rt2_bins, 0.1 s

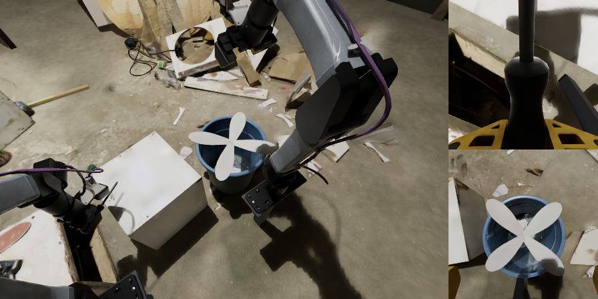R 280 -328 367, 46 0 -89, -2 -100 -1, 93. L 242 241 55, -4 1 -100, -79 -61 3, 21. Camera -124 1 697, 45 -31 -84, -57 -82 -1

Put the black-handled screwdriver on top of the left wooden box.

0 128 128 128 128 128 128 0 124 143 128 128 128 142 255
